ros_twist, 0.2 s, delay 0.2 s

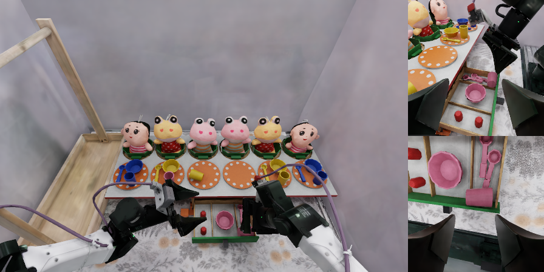R 189 -204 124, 43 20 -88, 6 -98 -19, 59. L 214 -25 223, 28 -95 12, -96 -28 3, 82. Camera -68 -24 810, 70 -3 -71, -1 -100 3

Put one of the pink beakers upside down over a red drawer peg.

right_twist: {linear: {x: 0.003, y: 0.000, z: 0.000}, angular: {x: 0.00, y: 0.00, z: 0.00}}
right_gripper: {position: 0.059}
left_twist: {linear: {x: 0.002, y: 0.000, z: 0.000}, angular: {x: 0.01, y: 0.02, z: 0.00}}
left_gripper: {position: 0.082}
